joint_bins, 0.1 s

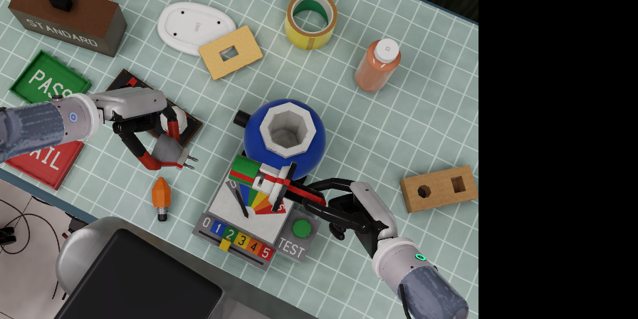R joints 44 -51 50 -101 119 27 -97, 392 -60 296, -4 100 0, 69 3 -72, 25, tips -12 74 144, -28 113 143, -27 76 81, -46 83 80, -63 89 75. L joints -90 -36 24 -117 64 20 -61, 361 160 257, -22 -83 -51, 90 3 -44, 45, tips 14 61 145, 28 122 143, 26 80 79, 43 81 74, 61 89 69. Camera 230 -36 1109, 19 10 -98, 47 -88 0

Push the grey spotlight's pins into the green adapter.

128 128 128 128 128 128 128 0 128 128 128 128 128 128 128 128 128 128 128 128 128 128 128 111 123 145 138 174 138 69 0 128 128 128 128 128 128 128 128 128 128 128 128 128 128 128
